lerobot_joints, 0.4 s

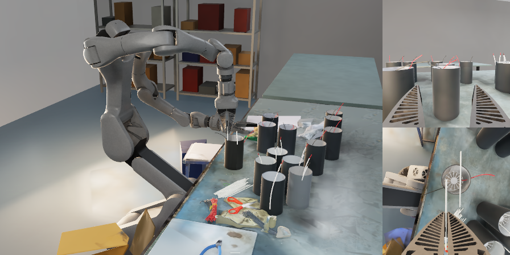R joints 22 -7 -111 -84 44 -53 57, 505 56 219, 5 3 -100, 97 25 6, 3. L joints 103 24 -9 -70 -31 -33 -27, 545 413 110, 99 -14 0, -14 -99 0, 119. Camera 952 -1670 884, -32 88 -34, 94 34 0
{"right_j1.pos": 22.0, "right_j2.pos": -7.0, "right_j3.pos": -111.0, "right_j4.pos": -84.3, "right_j5.pos": 43.7, "right_j6.pos": -52.8, "right_j7.pos": 56.7, "right_grip.pos": 3, "left_j1.pos": 103.4, "left_j2.pos": 24.1, "left_j3.pos": -9.0, "left_j4.pos": -69.8, "left_j5.pos": -31.1, "left_j6.pos": -33.2, "left_j7.pos": -27.0, "left_grip.pos": 99}

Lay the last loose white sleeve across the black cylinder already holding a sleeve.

{"right_j1.pos": 16.1, "right_j2.pos": 11.7, "right_j3.pos": -110.2, "right_j4.pos": -63.3, "right_j5.pos": 41.5, "right_j6.pos": -52.3, "right_j7.pos": 58.7, "right_grip.pos": 0, "left_j1.pos": 103.4, "left_j2.pos": 24.1, "left_j3.pos": -9.0, "left_j4.pos": -69.8, "left_j5.pos": -31.1, "left_j6.pos": -33.2, "left_j7.pos": -27.0, "left_grip.pos": 100}
